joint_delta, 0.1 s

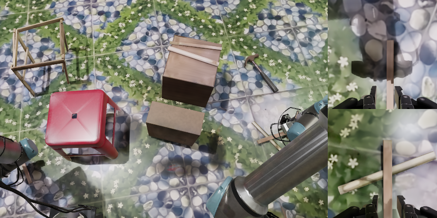R joints 42 -43 119 -163 -89 23, 432 -582 62, -2 5 -100, 94 33 -1, 35. L joints 127 -44 132 -177 -90 4, 259 670 65, 0 1 -100, -54 84 0, 34. Camera 124 -25 1156, 36 2 -93, 3 -100 -1

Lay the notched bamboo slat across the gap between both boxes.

R500500500500500500501 L509520517463500509500
